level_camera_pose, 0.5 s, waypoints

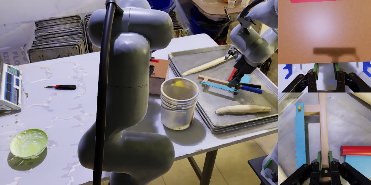R 448 891 1133, -36 92 18, 44 -1 90, 20. L 0 857 1136, 5 97 23, 98 0 -21, 40. Camera 966, -1 64 77, 100 1 0
R612723533464592518544499590020 L500714534505597523598500479040

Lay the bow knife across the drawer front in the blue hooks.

R603694529461590521521486597000 L506688526518598511593487466040
